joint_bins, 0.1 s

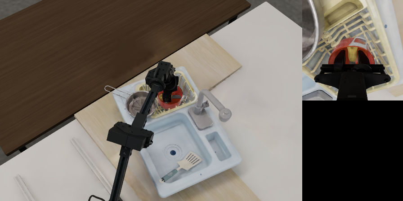R joints 34 47 -40 -7 81 76, 399 250 64, 8 -7 -99, 67 75 0, 29. Camera -8 -194 1026, 31 41 -86, 80 -60 0

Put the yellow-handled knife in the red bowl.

128 128 127 128 130 126 137
